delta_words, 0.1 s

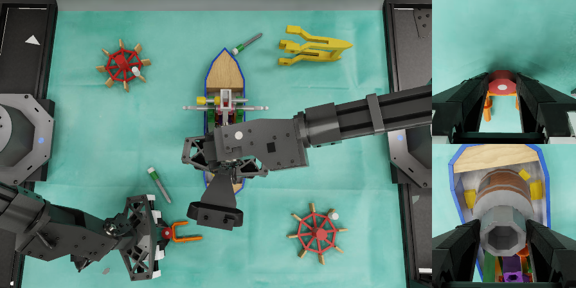R 14 609 79, 0 100 1, -99 0 17, 36. L -120 670 -68, 27 96 -5, -13 9 99, 23. Camera 687, -1 98 19, 100 1 0

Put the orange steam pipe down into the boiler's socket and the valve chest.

R left 1 cw 6 close 14 L tipaway 0 close 13
